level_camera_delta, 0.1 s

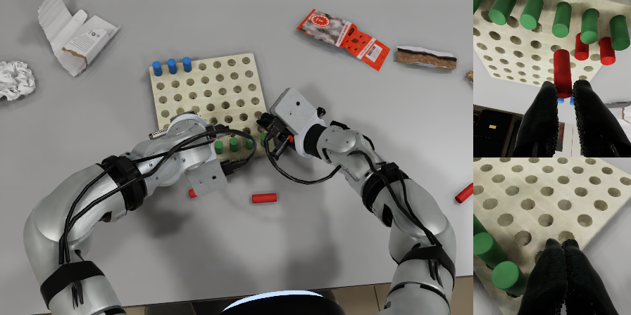R 47 940 401, -70 50 51, 59 -1 81, 0. L -67 875 362, -2 87 49, -94 15 -31, 12. Camera 963, 0 94 34, 100 0 0

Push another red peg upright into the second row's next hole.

R501506496497500498500 L508505506493510510488
